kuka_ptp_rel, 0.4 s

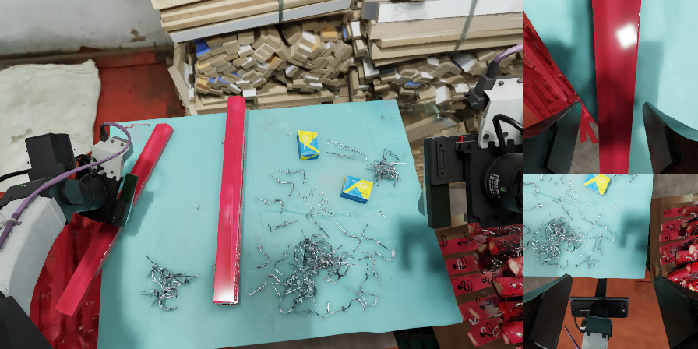R joints -11 85 111 -87 -5 -10, 276 -271 308, 48 0 -88, 1 -100 0, 87. L joints 9 112 77 -33 15 34, 414 274 33, 40 -19 -90, -45 -89 -1, 64. Camera 148 -5 764, 38 -3 -92, -10 -99 -1

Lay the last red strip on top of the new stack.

L: PTP_REL {A1 0.08, A2 0.29, A3 -0.03, A4 0.17, A5 0.18, A6 -0.01}
L: GRIP(49.8)
